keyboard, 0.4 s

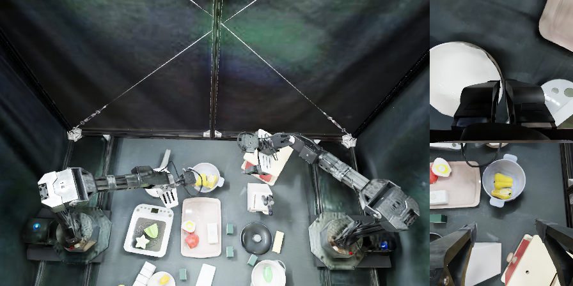R 125 1036 432, -64 77 -1, 0 1 100, 70. L -164 1222 370, -5 99 9, 38 10 -92, 1. Camera 1260, 2 90 44, 100 -2 0

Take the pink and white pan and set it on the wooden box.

L> a5 r36 s2 k1 j1 x1
